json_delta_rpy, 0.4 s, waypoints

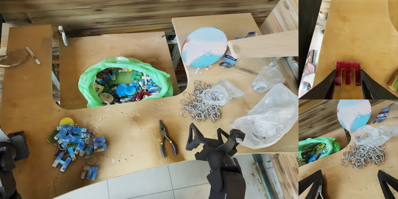R 443 -233 150, 93 -1 -36, -12 -94 -30, 99. L 469 336 100, 59 14 -79, 22 -98 -1, 41. Camera 272 20 750, 42 -13 -90, -10 -99 10

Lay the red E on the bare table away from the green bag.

{"left": {"position": {"x": -1.0, "y": -1.0, "z": -21.1}, "rotation": {"roll": -0.4, "pitch": 1.5, "yaw": -0.5}, "grip": 0.36}}
